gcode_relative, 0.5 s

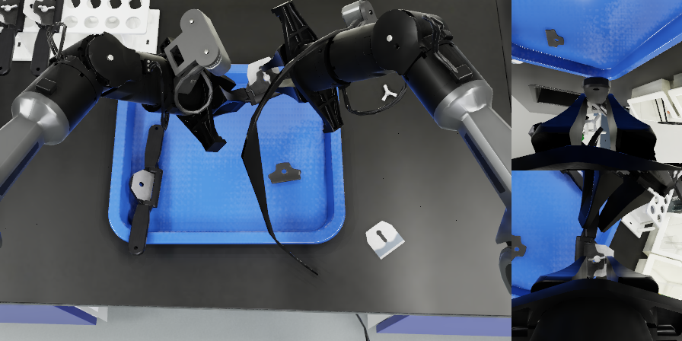R 389 -25 159, 25 58 -77, 73 41 54, 23. L 373 37 132, 26 -68 -68, 91 41 -7, 23. Camera -3 0 846, 35 0 -94, 1 -100 0

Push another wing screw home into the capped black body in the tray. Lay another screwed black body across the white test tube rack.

T1 G91 G1 X-0.1 Y0.0 Z0.7 A-0.2 B-0.3 C0.0 S15.7
T2 G91 G1 X0.0 Y0.0 Z0.0 A0.0 B0.0 C0.0 S0.0
